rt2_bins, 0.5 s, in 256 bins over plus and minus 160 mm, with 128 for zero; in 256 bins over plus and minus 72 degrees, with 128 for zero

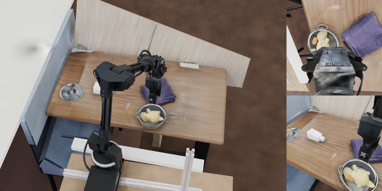R 262 -111 76, -15 -1 -99, 98 -14 -14, 41. Camera -620 -240 1176, 62 12 -77, 19 -98 0

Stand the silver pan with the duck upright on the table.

0 128 128 117 130 131 128 154
